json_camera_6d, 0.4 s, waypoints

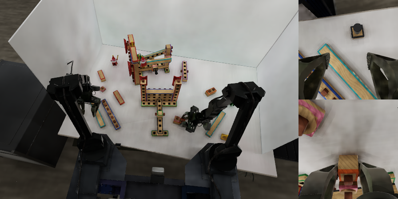R 191 134 1056, -49 31 82, -32 81 -50, 31. L -339 80 996, -5 85 52, -96 -19 21, 61. Camera 996, 1 -50 -87
{"right": {"position": [0.191, 0.134, 1.056], "rotation": [0.810, 0.505, 0.299, -0.321, 0.807, -0.496], "gripper": 0.031}, "left": {"position": [-0.339, 0.080, 0.996], "rotation": [-0.275, 0.491, -0.827, -0.960, -0.189, 0.208], "gripper": 0.061}}

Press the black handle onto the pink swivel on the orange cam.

{"right": {"position": [0.192, 0.139, 1.053], "rotation": [0.808, 0.510, 0.294, -0.325, 0.803, -0.500], "gripper": 0.000}, "left": {"position": [-0.360, 0.091, 0.998], "rotation": [-0.156, 0.478, -0.864, -0.985, -0.143, 0.099], "gripper": 0.062}}
